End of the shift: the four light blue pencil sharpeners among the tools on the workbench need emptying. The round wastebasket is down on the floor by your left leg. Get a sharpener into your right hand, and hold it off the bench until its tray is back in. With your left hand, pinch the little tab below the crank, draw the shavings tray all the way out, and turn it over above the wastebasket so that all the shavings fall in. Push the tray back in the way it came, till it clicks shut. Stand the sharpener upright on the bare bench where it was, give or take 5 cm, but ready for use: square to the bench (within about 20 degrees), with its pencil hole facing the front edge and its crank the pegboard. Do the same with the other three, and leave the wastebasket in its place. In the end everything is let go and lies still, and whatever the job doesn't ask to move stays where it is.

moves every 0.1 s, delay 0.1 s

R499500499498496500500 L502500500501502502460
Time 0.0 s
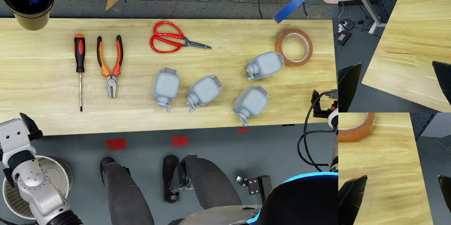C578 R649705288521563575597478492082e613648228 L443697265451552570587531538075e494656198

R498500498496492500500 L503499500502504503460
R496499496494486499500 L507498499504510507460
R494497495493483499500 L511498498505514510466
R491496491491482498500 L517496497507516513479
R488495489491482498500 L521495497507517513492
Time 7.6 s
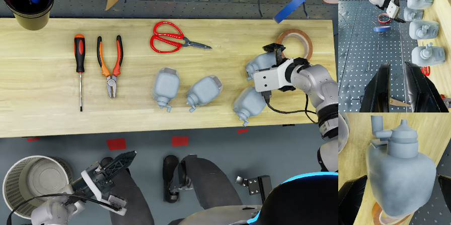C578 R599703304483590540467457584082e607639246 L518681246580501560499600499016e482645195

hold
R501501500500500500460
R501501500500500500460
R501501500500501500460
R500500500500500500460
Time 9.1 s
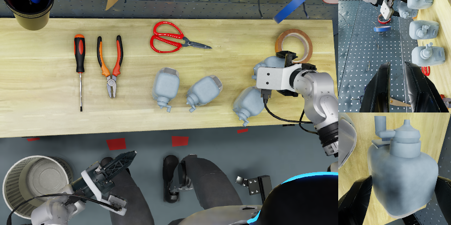C578 R604695298500591541503459591067e614642236 L518681246580501560499600499016e482645195

R516478491502523500490
R517478491502523500490
R519478490503523499490
R519478489503523499490
R519483489503523499490
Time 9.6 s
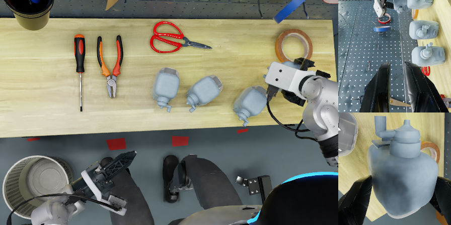C578 R610688293512591539530459586067e615643233 L518681246580501560499600499016e482645195

R519489489503523499490
R519502488502523499490
R518513488502523499490
R518521489502522499490
R519521491502520498490
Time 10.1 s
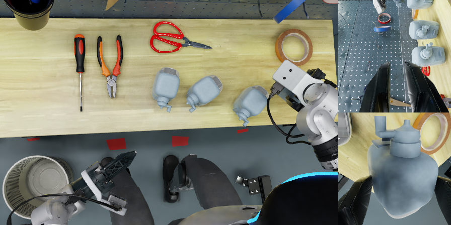C578 R616692287525591533558459570067e613646232 L518681246580501560499600499016e482645195

R517519493502516497490
R513510496501510497490
R511509496501509498490
R510509497501509498490
R508510497501510499490
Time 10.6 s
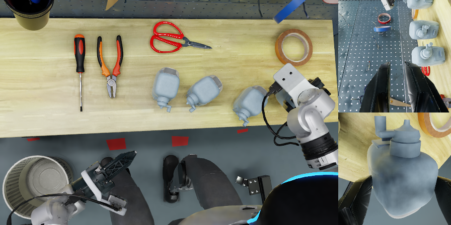C578 R619698285531591529567458561067e609650232 L518681246580501560499600499016e482645195

R508508497501509499490
R506506500502507499490
R505504501501506499490
R504504500501508499490
R504505499501511499490
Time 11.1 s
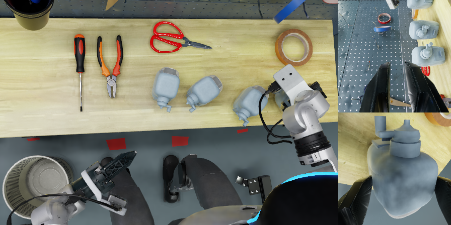C578 R621702284534590525573457554067e605651232 L518681246580501560499600499016e482645195

R504505499501511499490
R505501500501507499490
R504501498500503499490
R502500498
R501500498
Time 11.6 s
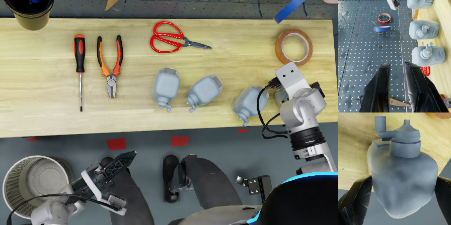C578 R621703284537590523577457546067e603652234 L518681246580501560499600499016e482645195

R501500499
hold
R501500499500500499515
R501500499500500499515
R501500500500500499512
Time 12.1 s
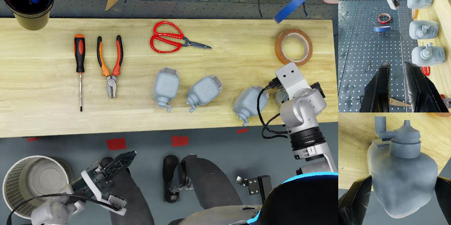C578 R622703283537590522578456546079e603652234 L518681246580501560499600499016e482645195

hold
hold
hold
hold
R499502500501499506500
R499503500503498511500
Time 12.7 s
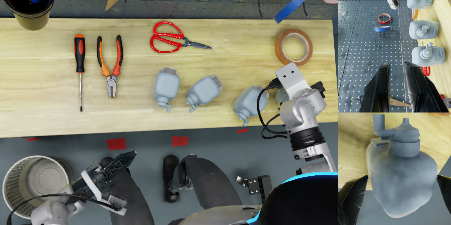C578 R622703283536591523578458546080e604652233 L518681246580501560499600499016e482645195

R497506501505497517500
R497507504507497520500
R497508504507496521500
R497508504507496521500
R498508502506497521500
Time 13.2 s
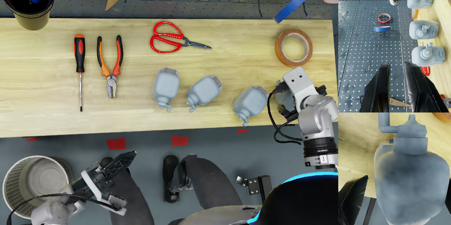C578 R622707283509594532584476548080e607652229 L518681246580501560499600499016e482645195

R498507502506497521500
R499505501505498515500
R499505501504498514500
R500505501505498516500
R500504501504499514500
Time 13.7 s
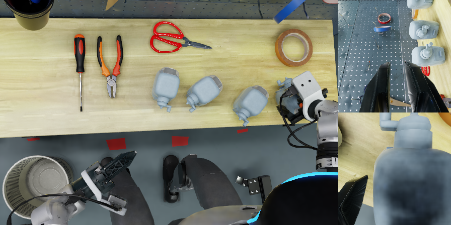C578 R621711283487592537586492550080e610650228 L518681246580501560499600499016e482645195

R499501502505499514500
R499500503505499515500
R501499502504499511500
R501499501503500506500
R501498501502501503500
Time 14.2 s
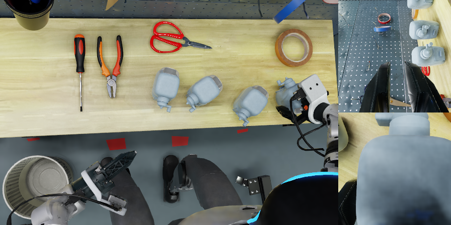C578 R621712283474588540585502552080e611648231 L518681246580501560499600499016e482645195

R501496502
R502496502
R502495503
R501498501
hold
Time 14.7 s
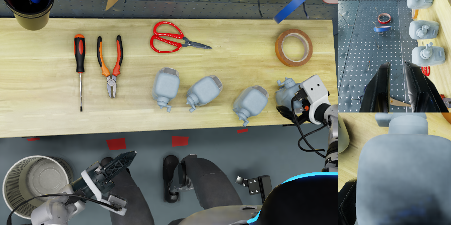C578 R621711284473587542586502551080e611648231 L518681246580501560499600499016e482645195

hold
hold
hold
R500500500500500500460
R500500500500500500460
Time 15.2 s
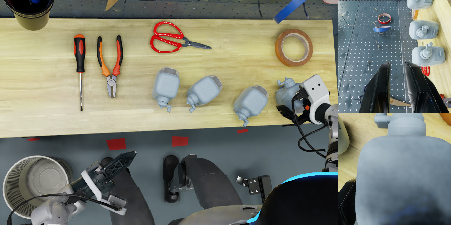C578 R621711284473587542586503551063e611648231 L518681246580501560499600499016e482645195

R500500500500500500460
R501500500500500499460
R501500500500500499460
R500500500500500500460
R500491500
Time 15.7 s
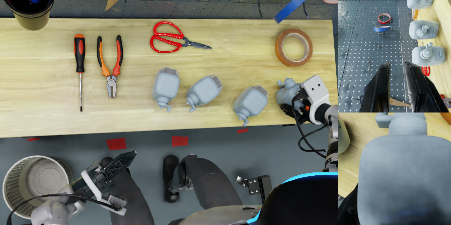C578 R621711283473587542586503551060e612648230 L518681246580501560499600499016e482645195

R500483500
R497469502500495500490
R494459505501491500490
R493459503501489500490
R487462501501487501490 Le495495503
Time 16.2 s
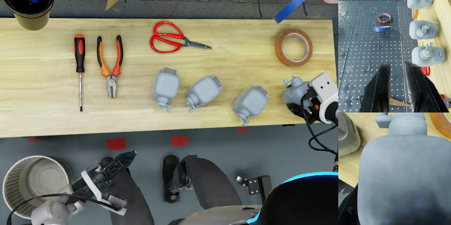C578 R621700283470587539582502558060e615647226 L518681246580501560499600499016e482644195

R483462500501485501490 Le494495504
R482462499501485501490
R474468497501482501490
R466475495501480501490
R474485496500485501490
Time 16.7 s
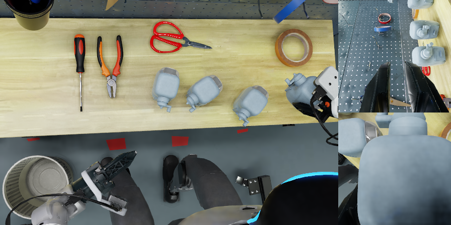C578 R611685282461587530565503576060e619643224 L518681246580501561499600499016e481644196

R472492495500486500490
R468496494500484500490e503495503
R470496497502485500490e503494503
R467497496501485501490
R463497496501483501490
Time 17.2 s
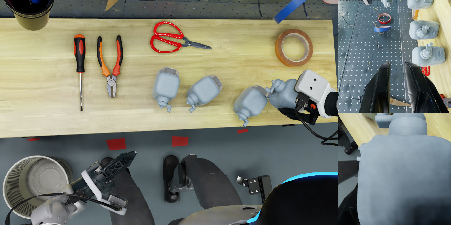C578 R597684279455587519544503590060e620642225 L518681246580501560500600499016e481643196

R470496497501486501490
R468498495501485501490
R464498495501483501490
R469497497502485500490e498496513
R469497496501484500490e498494515
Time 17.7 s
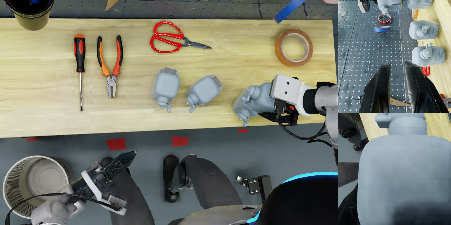C578 R584683277451587508521503598060e618642230 L518681246580501560499600499016e481643196

R464498494500483501490 Le496497503
R467498495500486502490 Le496497503
R468499494501485501490
R465498495501483500490
R469497497502485500490
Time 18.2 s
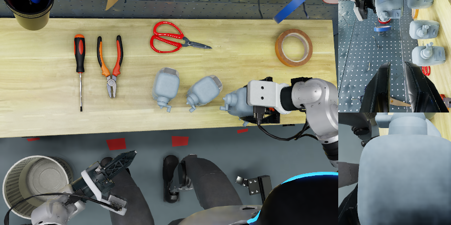C578 R570682274450586497499504600060e615641235 L518681247580501561499600499016e480643197

R469498496501484500490e488495519 L507500505
R467499495501483500490e485494522 L513501510
R469498496500486501490 L513500509
R469499493499485501490 L520500514
R469498495500483501490 L526500518
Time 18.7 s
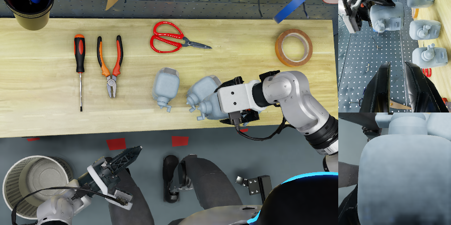C578 R556682271453587484473504596060e608640244 L523682251579502561498600499016e482645198

R474497497501485501490 L522499515
R483499499501487500490 L519500512
R486498501501488501490e490490513 L518500512
R485497501502488501490e490488514 L519499513
R487497499500490502490 L516499510
